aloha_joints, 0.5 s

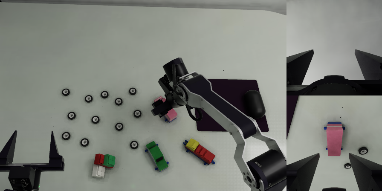R joints 28 123 92 -39 -3 -8, 421 -51 69, 27 21 -94, -61 79 0, 62. L joints -2 1 2 2 -7 8, 238 306 214, 100 8 4, -9 99 13, 88. Camera 23 16 885, 46 2 -89, 5 -100 1
[-0.032, 0.012, 0.028, 0.029, -0.114, 0.139, 1.00, 0.490, 2.140, 1.597, -0.674, -0.055, -0.144, 0.70]

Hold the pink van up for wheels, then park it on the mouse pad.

[-0.032, 0.012, 0.028, 0.029, -0.114, 0.139, 1.00, 0.489, 2.182, 1.537, -0.569, -0.055, -0.145, 0.69]
